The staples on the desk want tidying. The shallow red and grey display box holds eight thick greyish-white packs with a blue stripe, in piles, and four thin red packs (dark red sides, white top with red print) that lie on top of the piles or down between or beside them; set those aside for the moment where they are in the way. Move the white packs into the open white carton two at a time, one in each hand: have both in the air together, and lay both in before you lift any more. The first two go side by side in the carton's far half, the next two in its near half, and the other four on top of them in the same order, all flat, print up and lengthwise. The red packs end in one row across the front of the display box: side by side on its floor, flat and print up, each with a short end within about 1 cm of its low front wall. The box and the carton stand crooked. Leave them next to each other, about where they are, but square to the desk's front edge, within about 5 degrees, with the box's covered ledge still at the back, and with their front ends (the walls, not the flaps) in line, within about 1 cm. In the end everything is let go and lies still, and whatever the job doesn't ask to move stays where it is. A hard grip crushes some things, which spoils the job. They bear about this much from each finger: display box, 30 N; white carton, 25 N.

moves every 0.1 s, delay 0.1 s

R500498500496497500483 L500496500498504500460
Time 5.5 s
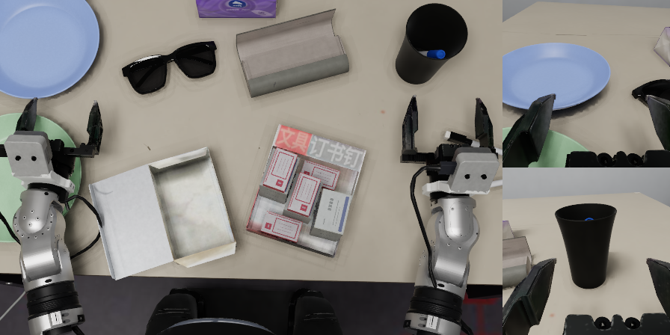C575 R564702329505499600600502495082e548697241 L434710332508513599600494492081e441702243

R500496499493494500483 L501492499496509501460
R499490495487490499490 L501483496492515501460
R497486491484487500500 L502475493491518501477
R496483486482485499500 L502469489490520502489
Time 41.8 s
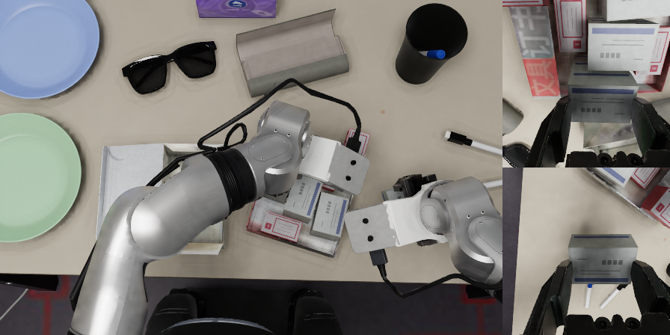C575 R546701292493597521472478593048e570638246 L508711305500600499466499406047e475652279

L500500500500501500491
L500500500500500500491
L500499500
L500498500
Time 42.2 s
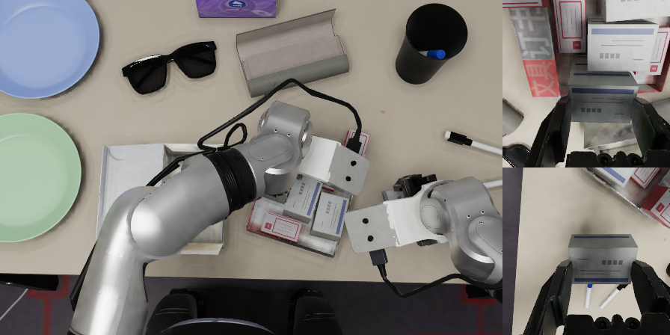C575 R546701292493597521472478593048e570638247 L508711305500600499466499406047e475651279

R498500502500503500490 L500486500
R497500505500505500490 L500474500
R494500508500510500490 L488476500503496499490
R493499511500512500490 L476487499505493498490
R494499511501513500490 L465496498507490498490
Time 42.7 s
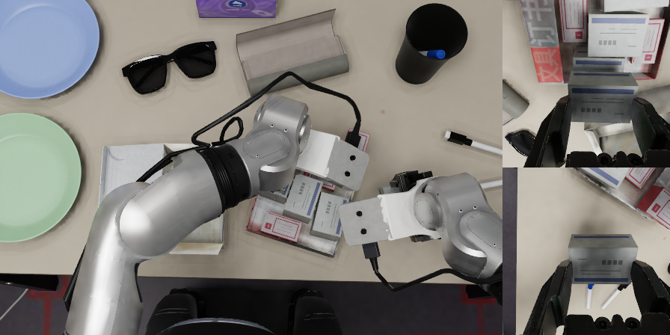C575 R545701293495598521478478595048e569638249 L505705305500600501468501405047e471647279

R495498510501512500490 L465498495508490498490
R496498509501511500490 L463497495508489498490
R498498506501507500490 L477497496505493499490
R498499506501507500490 L480498496505494499490
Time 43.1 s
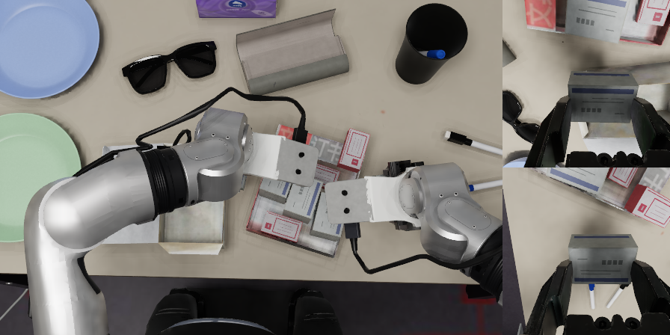C575 R542701296498598521490479597048e567637254 L489704305501599511484511402047e456644279

R498499506501506500490 L480499498505494499490
R497499507501507500490 L476498498505492499490
R498499505500506501490 L481498498505494499490
R499499504500505501490 L485498499504496499490
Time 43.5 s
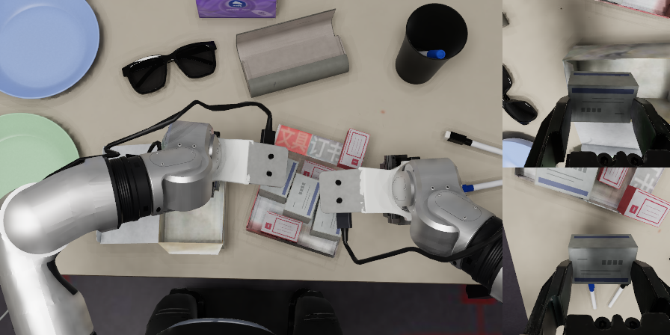C575 R541701298499598522495478597048e565637256 L482704305500599516490516402047e449643278

R500499503500504500490 L490498499503497499490
R500499503501503500490 L493498499502498499490
R500499503 L494499499502498499490
R499499503501503500490 L494499500502498499490e492506498
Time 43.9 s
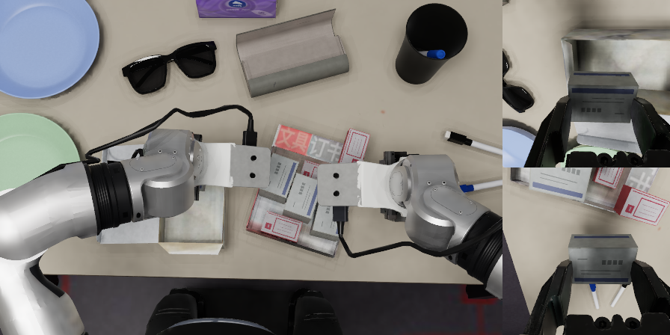C575 R541701299500598522499478598048e565637258 L478704305500598519495519402047e445643277

R499500503 L494499500502498499490
R499500502 L494496502504498500490
R500499502500503500490 L495495503504498500490
R501499502 L498497502
